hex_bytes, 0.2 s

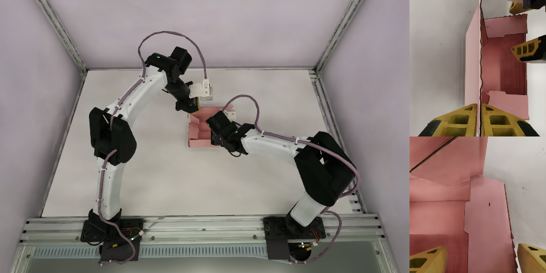R 79 783 446, -2 81 59, 100 1 2, 57. L -30 692 506, 47 88 -1, 2 -2 -100, 1. Camera 852, 0 87 49, 100 0 0

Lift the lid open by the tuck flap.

7FE7FF7FC8008008006178008008008057FF80DFFF
